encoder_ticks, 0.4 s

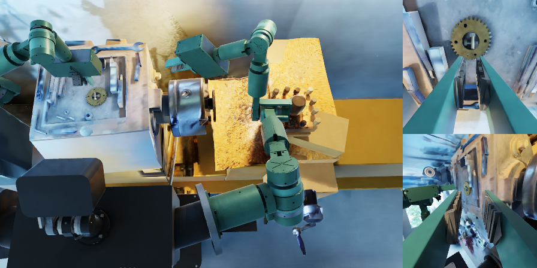R joints -46 73 101 -111 73 115 63, 440 -148 475, 16 81 -57, -6 -57 -82, 22. L joints -2 81 -26 -77 -82 112 98, 445 150 384, 6 -4 -100, 1 100 -4, 12. Camera -82 -213 1308, 33 -2 -94, -3 -100 1
1523,2876,3199,789,2874,3353,2761,22,2029,2973,1754,1173,1113,3322,3168,12

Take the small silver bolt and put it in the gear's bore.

done
